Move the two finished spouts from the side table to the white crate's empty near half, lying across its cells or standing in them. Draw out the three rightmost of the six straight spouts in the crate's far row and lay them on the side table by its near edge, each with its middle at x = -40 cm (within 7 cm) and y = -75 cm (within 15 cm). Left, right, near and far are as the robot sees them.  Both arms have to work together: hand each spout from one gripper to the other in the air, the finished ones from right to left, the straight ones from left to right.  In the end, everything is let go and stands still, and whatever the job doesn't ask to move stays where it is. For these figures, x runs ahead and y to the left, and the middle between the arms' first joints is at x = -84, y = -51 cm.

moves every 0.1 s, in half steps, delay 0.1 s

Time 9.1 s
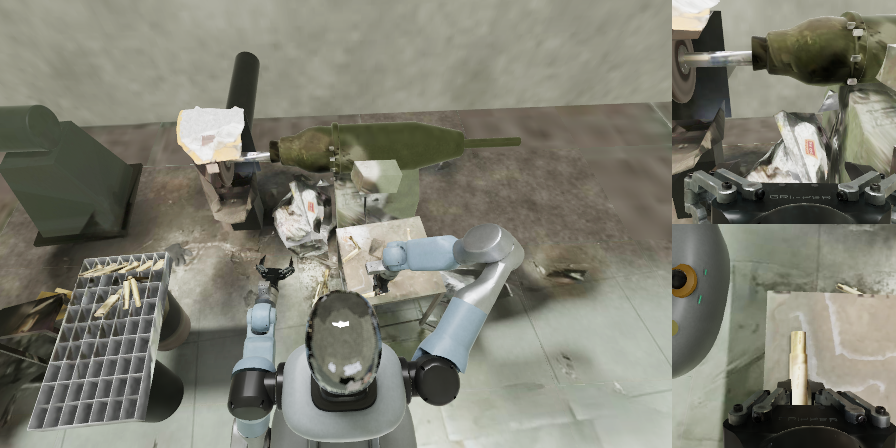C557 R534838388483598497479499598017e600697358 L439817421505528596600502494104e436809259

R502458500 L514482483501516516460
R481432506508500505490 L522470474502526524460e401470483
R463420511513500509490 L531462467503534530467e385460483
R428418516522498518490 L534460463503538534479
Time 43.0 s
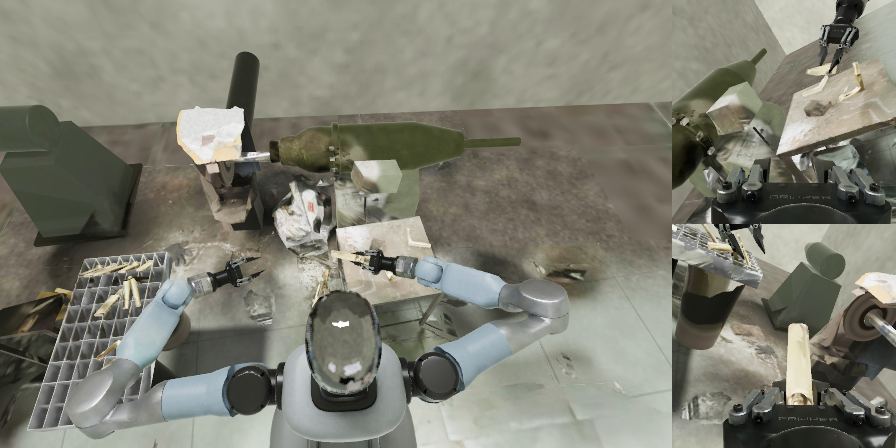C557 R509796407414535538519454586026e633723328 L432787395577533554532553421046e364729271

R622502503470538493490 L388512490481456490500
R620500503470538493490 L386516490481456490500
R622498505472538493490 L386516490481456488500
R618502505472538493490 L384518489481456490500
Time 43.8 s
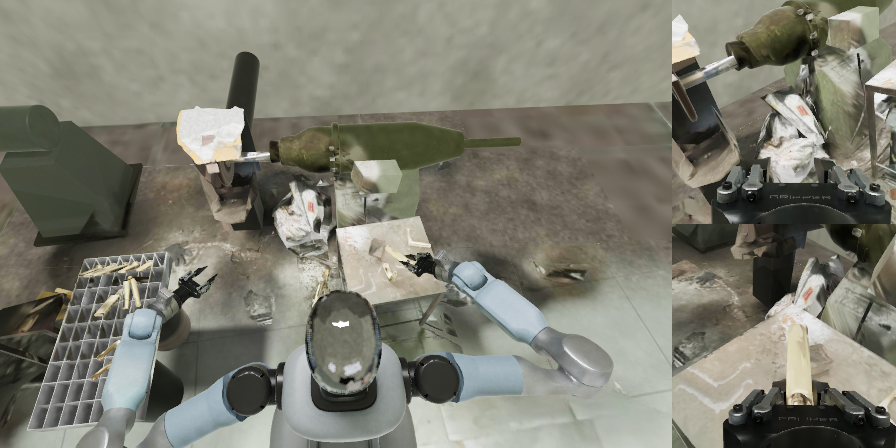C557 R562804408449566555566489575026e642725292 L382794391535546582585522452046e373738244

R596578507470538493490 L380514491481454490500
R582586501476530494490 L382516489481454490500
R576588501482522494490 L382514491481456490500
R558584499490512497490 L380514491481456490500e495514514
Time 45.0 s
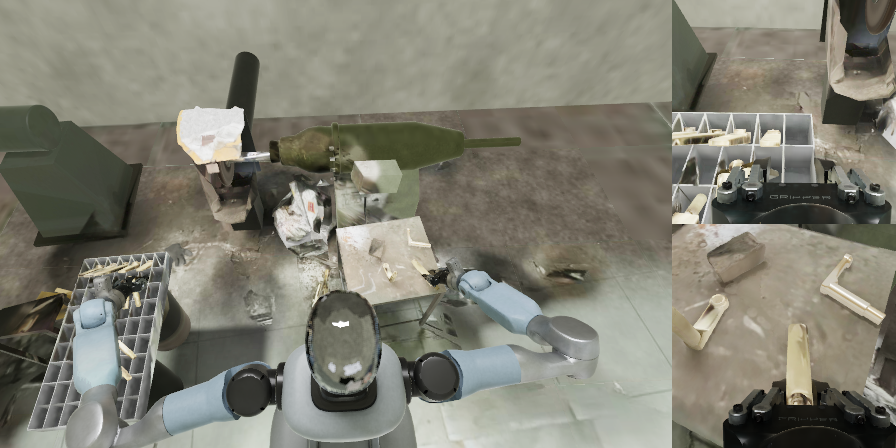C557 R587837409467579552583499555026e641724303 L313805390490567574599502512046e367735258

L480508494
L498504496
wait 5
R500500500500500500521 L497510512
R500498500500500500521 L494518526
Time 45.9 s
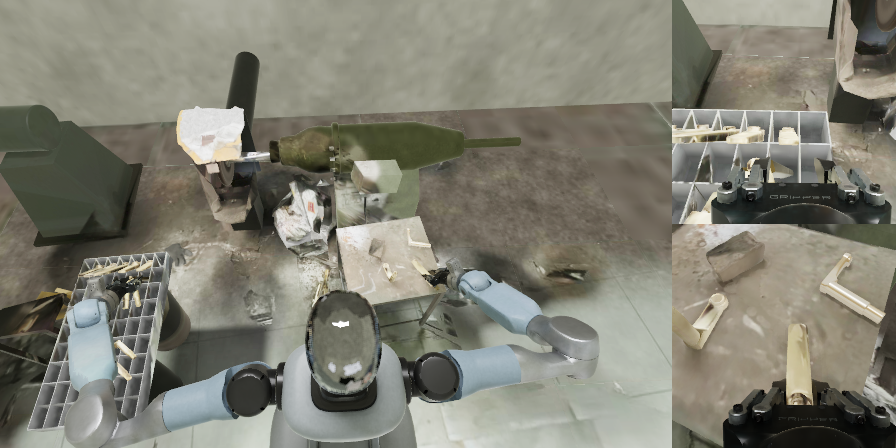C557 R588837409467579552583499555026e641724303 L309806390489567573599502513046e366733263

R500498500500500500518 L491526537498502502500
R500500500498500500506 L488532541
L489538537
L487540529
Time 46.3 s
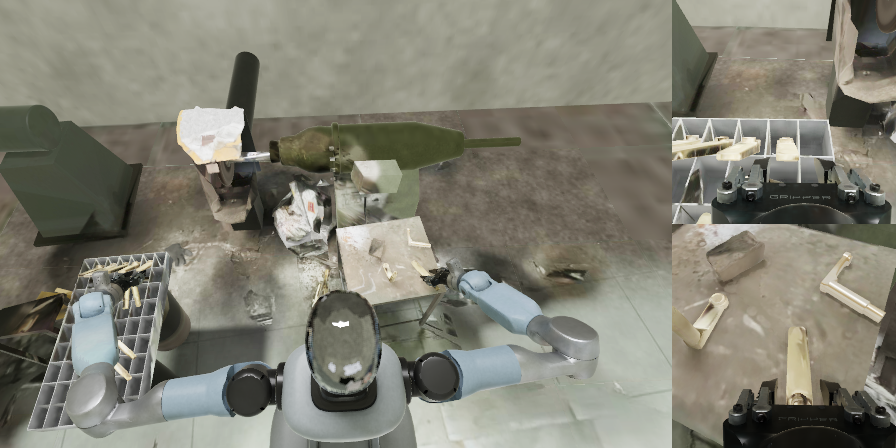C557 R588837409467579551584499555045e641724303 L308810398490567574599501512046e363729272

L488534519
L491528513
L493518505496500502460
L496510500498500502460
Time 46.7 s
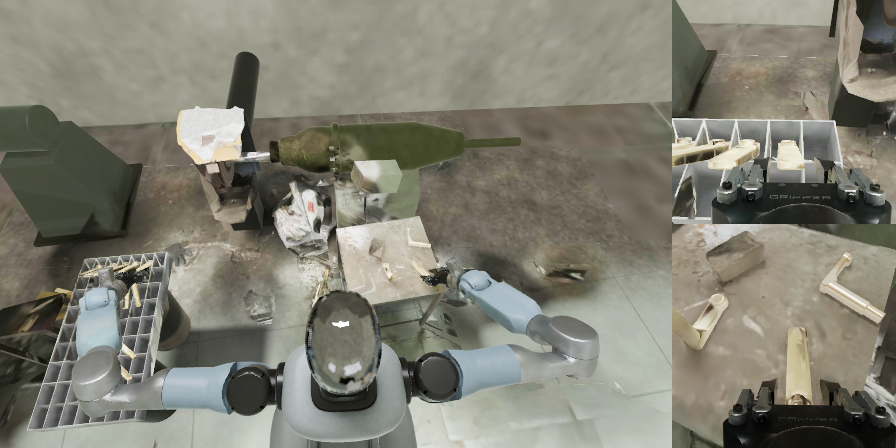C557 R588837409467579551584499555045e641724303 L307816403490568573599502512041e363725282

L498504498500500500465
L500504498500500500475
L500504498498500500475
L500504498498500500475
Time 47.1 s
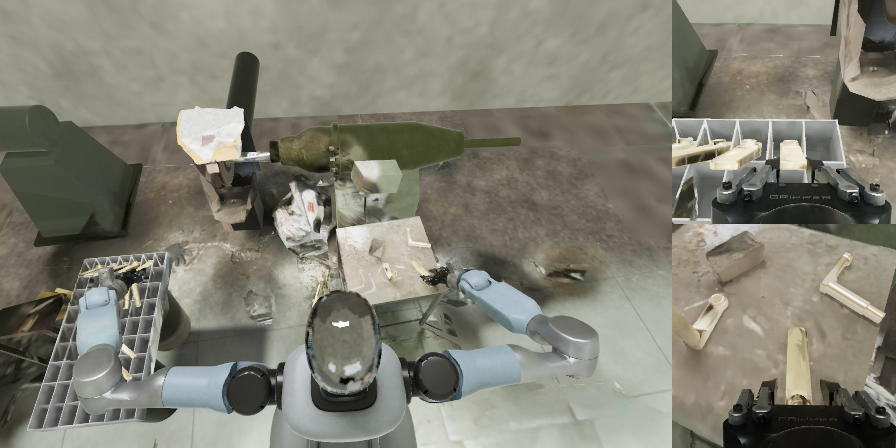C557 R588837409467579551583499555045e641724303 L307816403489568573599503512026e363725283

L500504498
L502504498
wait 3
R502484496 L503482492
R505468494 L503460488
R503448494 L500426480
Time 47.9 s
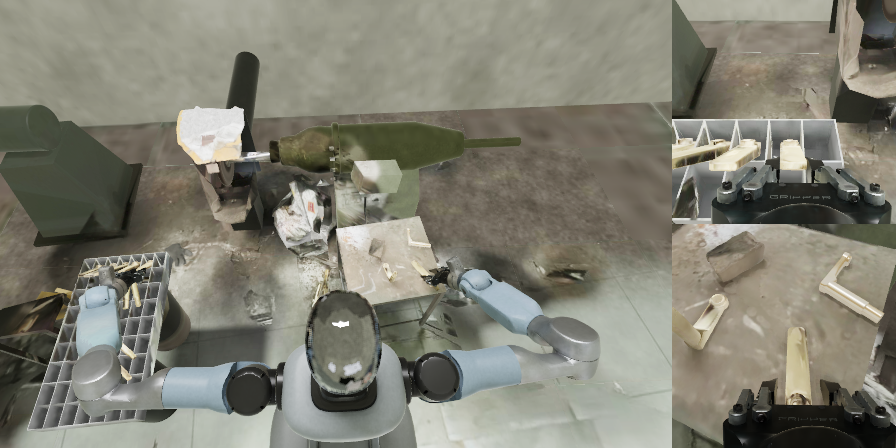C557 R588835409467580551584499555045e642724301 L307814402489569572599503512026e363726280

R501436492 L502402480
R489426493506494501500 L517396490508502499490
R476424494510490501500 L534396501512508501490
R450424493518480504500 L570418508518520504490
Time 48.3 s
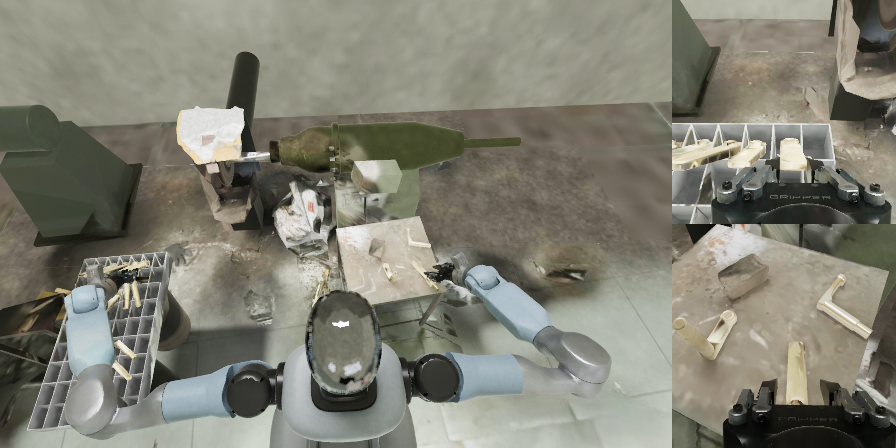C557 R588823407466579551582498557045e642725292 L309801396490570570599503511026e364732268

R432424496522472506500 L595442511520530506490
R416430494523468508500 L624468509520538506490
R412432498528468507500 L633476512521540508490
R404448493528466507500 L640486509521540508490
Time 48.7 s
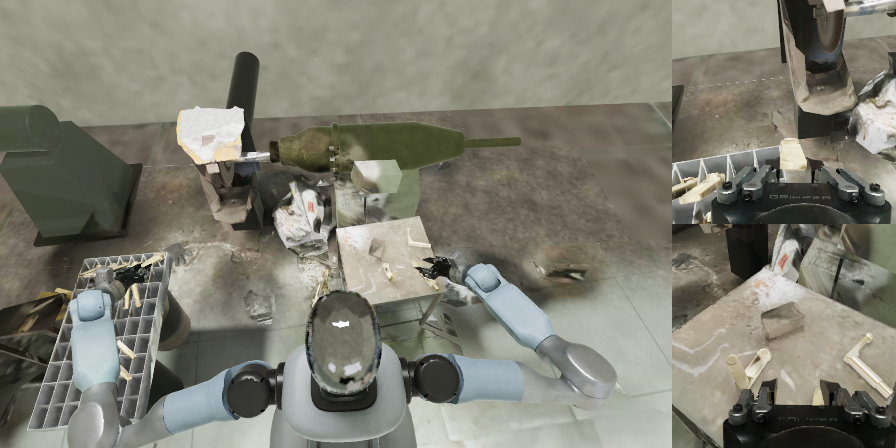C557 R574808407453569555570491571045e642726287 L328792396503562579599508490026e367737258

R396460493526466506500 L640486509521540508490
R390478490524466506500 L640488509519542508490
R387486488524466506500 L640488507519542508490
R389490486524466506500 L638488507519540508490e507520493
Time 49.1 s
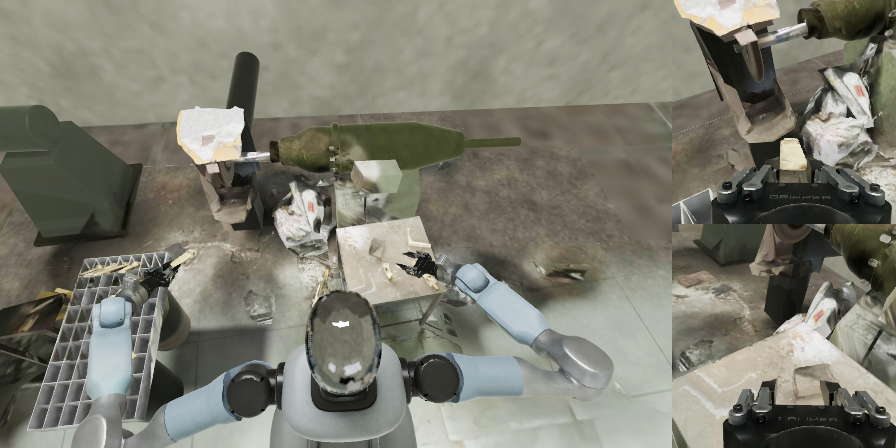C557 R553799407437555554552478583045e642725293 L355792398523552582592517464026e370740252

R389490486524464506500 L636488504519540508490e504520498
R391492488524464506500 L638482509521540508490
R394492492526466506500 L638482509521542508490
R394492490524468506500 L640484509521542508490
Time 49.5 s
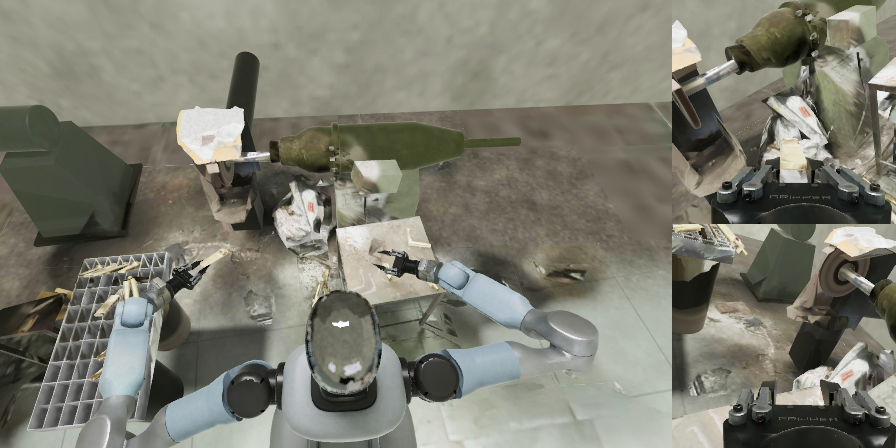C557 R530795406422542545531464588045e640722309 L383791398543544579577528442026e370741253

R395492488524468506500e465486601 L636486506519540508490
R394490490526466506500e456488604 L636486506519540508490
R396490493526466504500 L636484506521542508490
R400490497524468504500 L636484506521542508490e480468570
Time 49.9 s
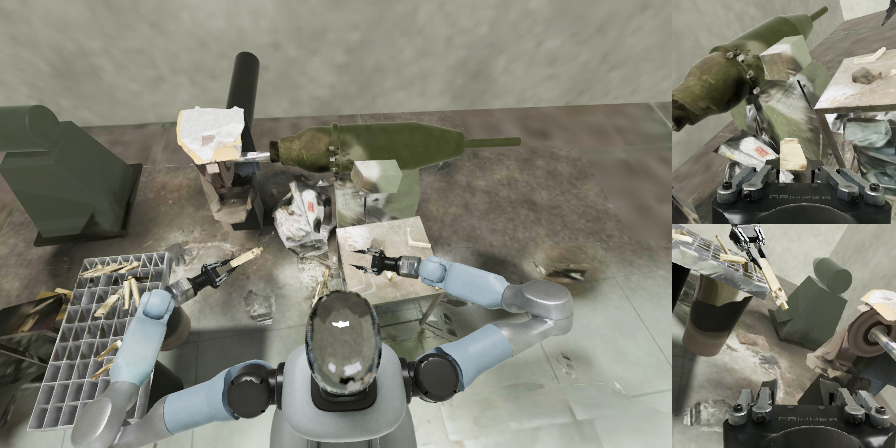C557 R510792404411532534515451586045e634720327 L407791399560539570558539428026e367738259

R400486495524468506500 L636486506519540508490e480454585
R420490499520474506500 L636484506519540508490
R438494498516480503500 L636486504519542508490
R470500501508490501500 L633490500517540508490
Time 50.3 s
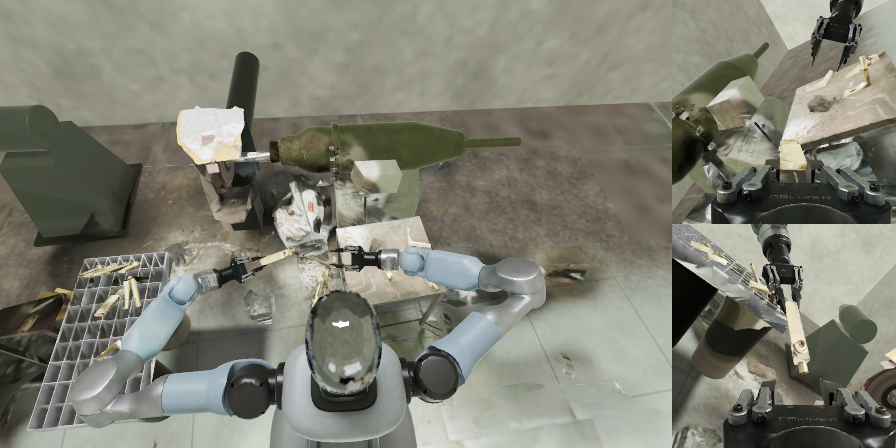C557 R489789403404524517497436577045e622722344 L438789400578534553530553421026e363726279

R490500499 L629496500517538508490
Re507516493 L604494499514532505490
Re509518491 L582492501512526503490
R502504498 L540490506508512501490
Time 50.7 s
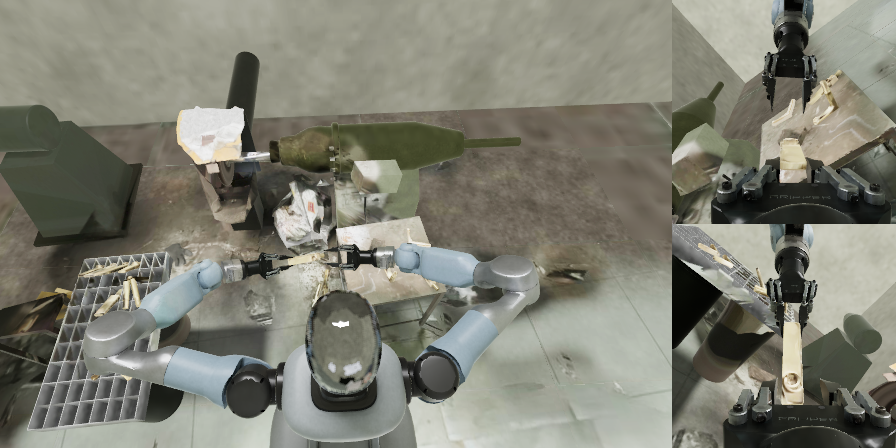C557 R486788403404523514495434575045e620723347 L459789400586534537509562422026e366713302

R502504498 L514488505e501506506
L501488506e497510494
L501488506
L501488506
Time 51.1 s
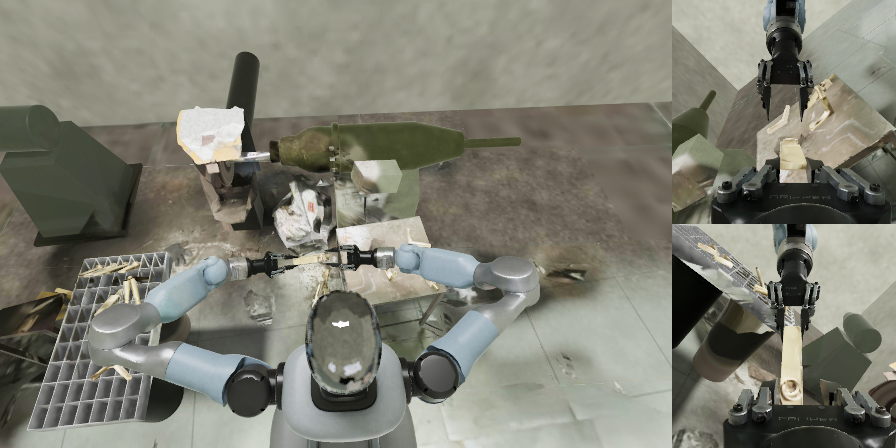C557 R486789403404523514495434575045e621724347 L464790400588534533504564423026e367713306

L500488504
L500490504
L500492504
L500496502
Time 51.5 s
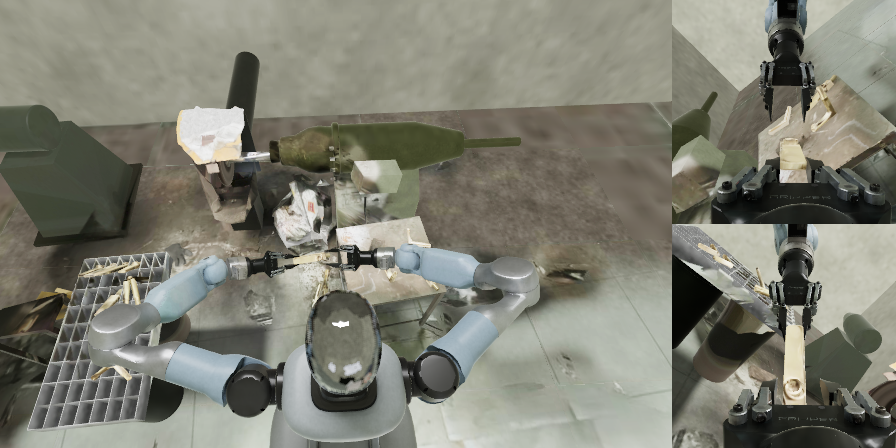C557 R486789403404523514495434575045e621724346 L464789400588534533504564423026e367713306

hold
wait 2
R490502501
R482504504
R467508505
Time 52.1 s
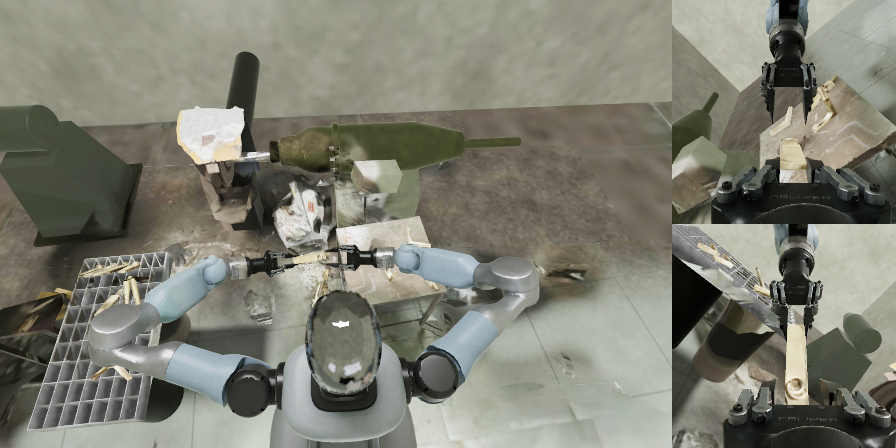C557 R485789403404523514495434575045e620725347 L464788400588534533504564424026e367713306

R461512507
R457512506
R459512508
R465510507498502502500e480518518
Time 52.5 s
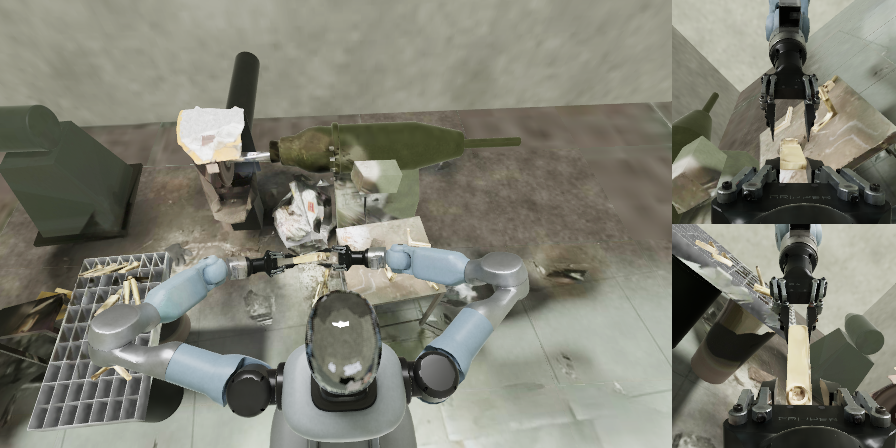C557 R478791404404523514495434575045e616726352 L464788400588533533504564424026e367713306

R473508506e485516515
R486504503498502500460
R494500503500500500460
R496498502500500500465
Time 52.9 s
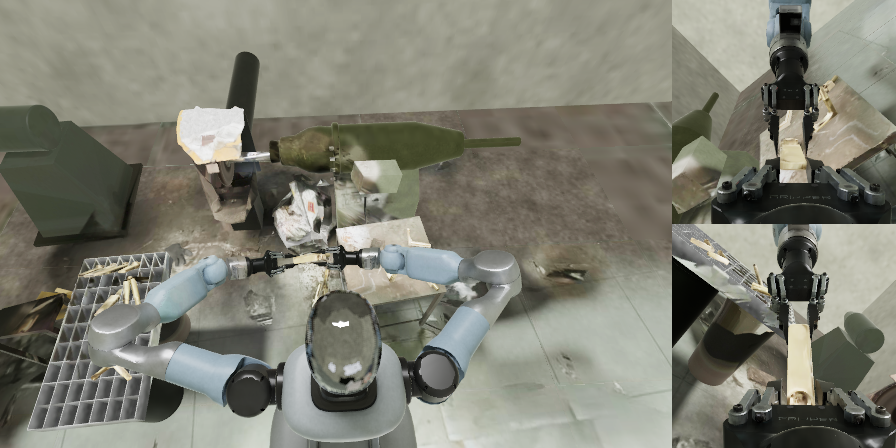C557 R474793405404523515496435576031e613728355 L464788400588533533504564424026e367713306

R496498500500500500474
R496498500500500500474
R496498500500500500474
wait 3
L502500500500500500521
L502500500500500500521
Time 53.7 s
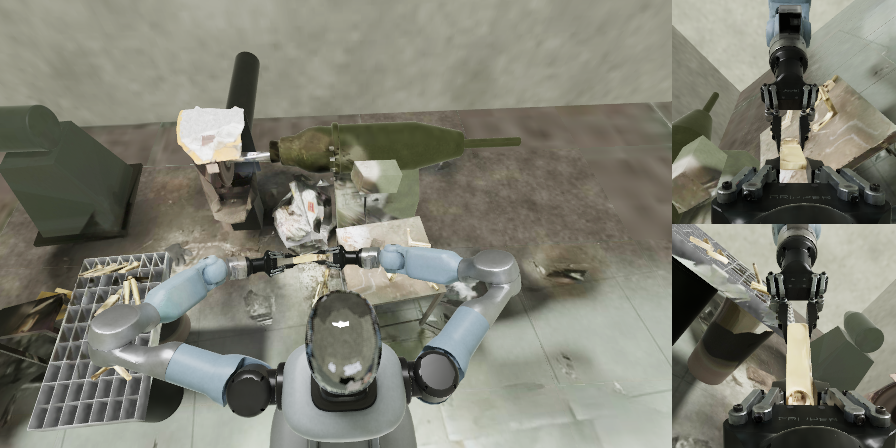C557 R473793405404523515496435576027e612728355 L464788401588533533504564424027e367713306

L500500498500500500519
L498502498500500500506
R528500503498504500490 L473494489e489522463
R554502503496506500490 L447488483498498500500e482530436
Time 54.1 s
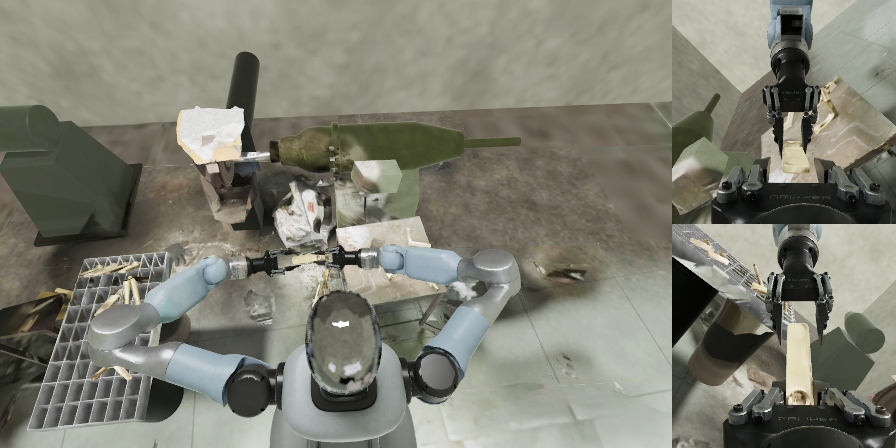C557 R474792405404523515496435576027e613728354 L464787400588533533504565424046e366714304

R584506504488516497490 L411486484494486497500
R596508503480524496490 L389486484490478495500
R602510499476532494490 L373496486487468493500
R601512495472536493490 L368506492483460490500
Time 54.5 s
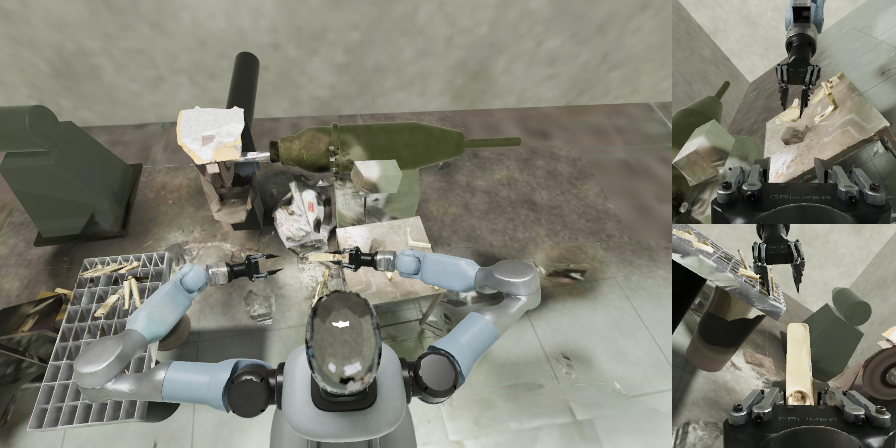C557 R491794407408528526506443582027e623726343 L446786396585533540514560421046e363723285

R599510493470536495490 L368512496481456490500
R599510493470536495490 L368510496481456490500
R599510495472536493490 L366510496481456488500
R597508495472536493490 L364512494481456488500
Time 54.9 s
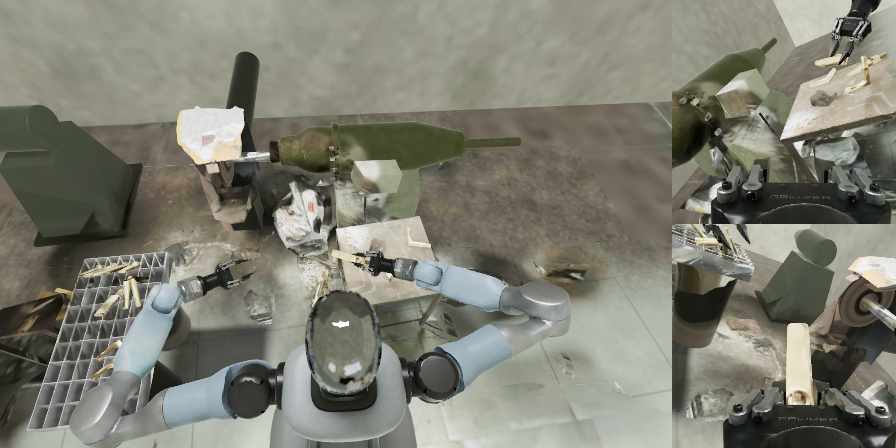C557 R513798407419540543527461588027e635723325 L419788394573535559542546422046e366736263

R597508495472538495490 L364516492481456490500e530550434
R599508497472538495490 L364516490481456490500e529544444
R599510497472536493490 L364512492481456488500
R600506499472536493490 L364512492481456490500
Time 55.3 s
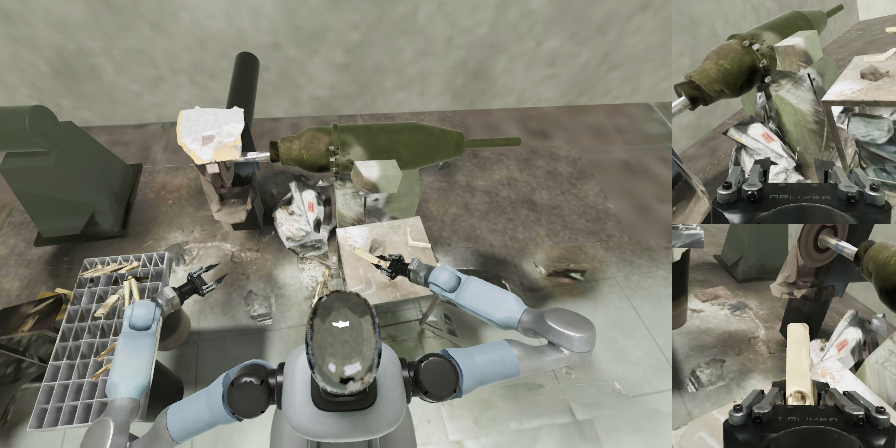C557 R534801406435554554550478584027e640723307 L392792392554540574568531433046e371745250

R598506501472538493490 L362518489479456490500
R598508503474538494490 L362518489479456490500
R594520503474538494490 L362518489479456490500
R592530504474538494490 L363518487481456490500e502512502
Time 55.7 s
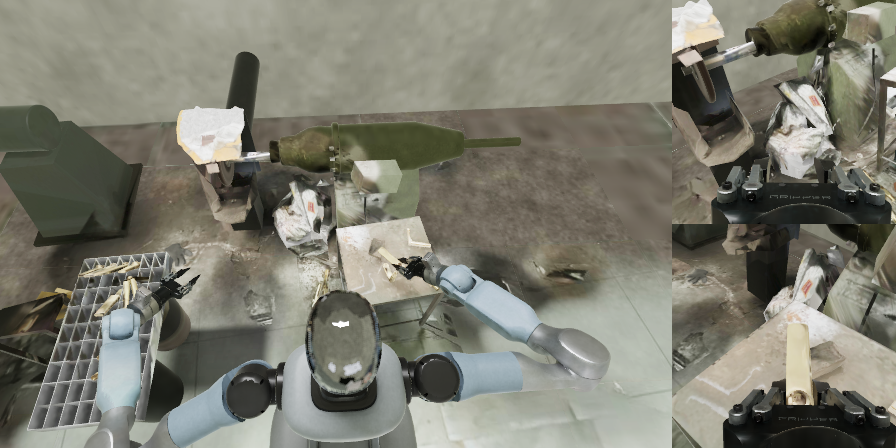C557 R555805406453568556571491570027e642724295 L365795390534548581587516454046e373746246

R580548503476532494490 L363518487481456490500e499512510
R570560506482526494490 L360514489481456488500
R548580502488516497490 L362512491481456490500
R532592497492508499490 L360514489479456490500
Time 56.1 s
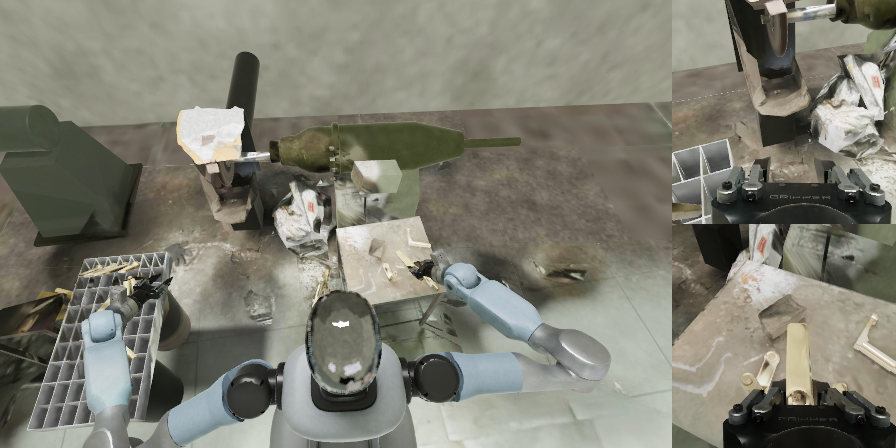C557 R569814406467578554584498554027e642724296 L338799387512558580598504482046e372747249

R522590496494504499490 L364516492483464490500
R518586498 L364518496486470495500
R512568499 L364526498490480497500
R512556497 L367528502494488497500
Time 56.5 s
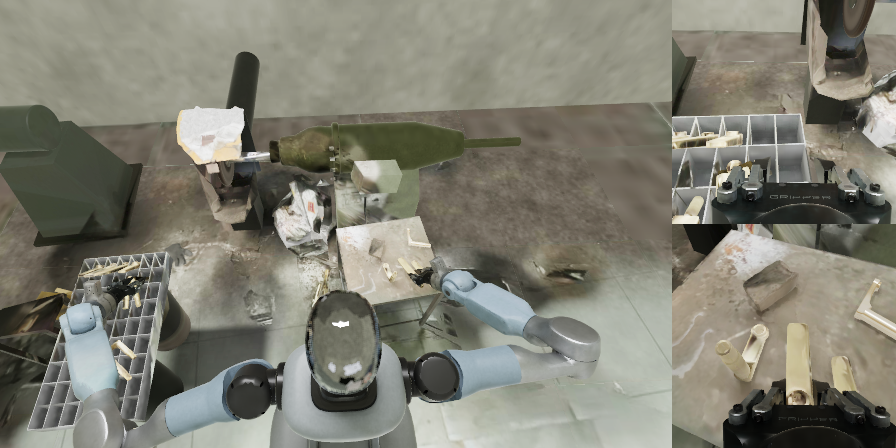C557 R572830406468579553585500552027e641724303 L313802387499566575600497504046e368740260

R508536499 L384528497496492500500
R506526499 L400526491494494503500
R504514498e497494514 L443520485494498503500
R504508498e497492510 L472518479491498505500
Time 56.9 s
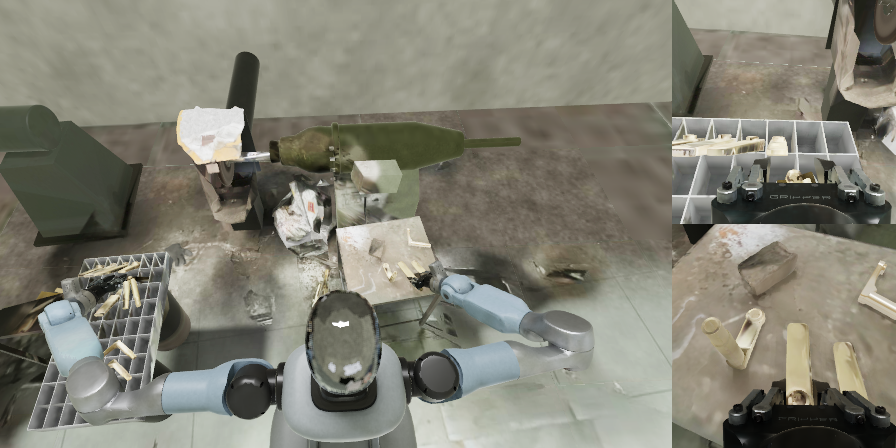C557 R573837406469579552585500552027e640724307 L294804390497566575600496508046e363727278

R504500502 L493512485
R502498504 L498502498
hold
hold
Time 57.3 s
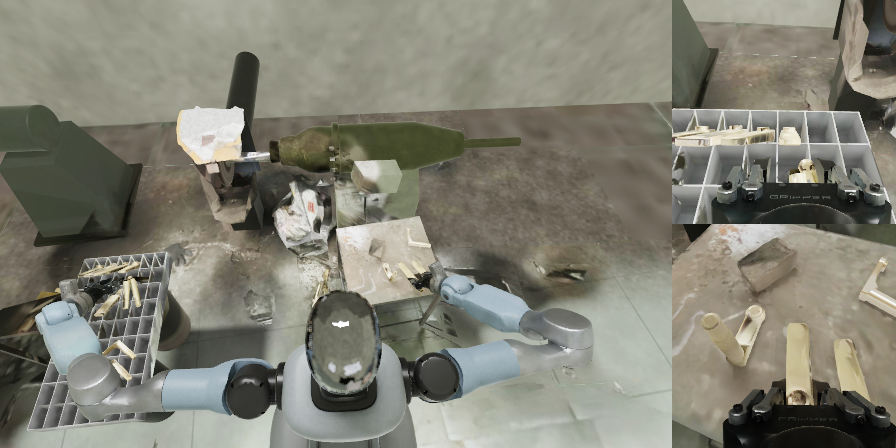C557 R573837406469579552585499552027e640723308 L292806388495568573600497509046e363725280

L500502496
L500502496
L500500500e499496506
Le499494508
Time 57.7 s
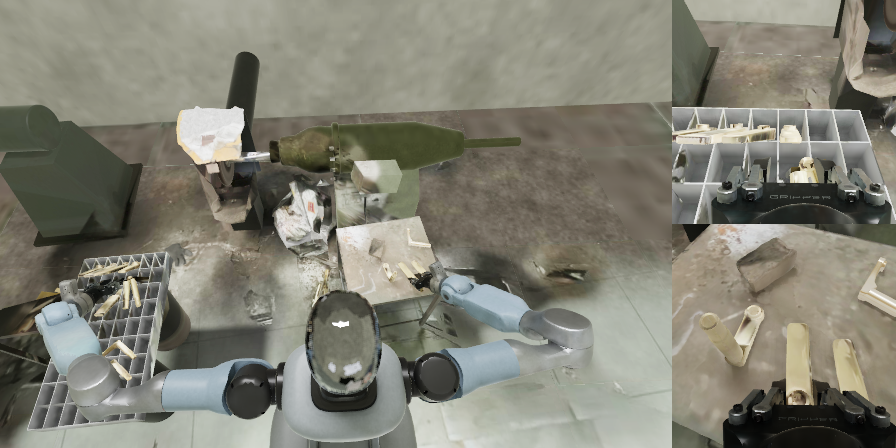C557 R573837406469579552586499552027e640723308 L292807388495568573600497509046e363725280

hold
hold
hold
hold
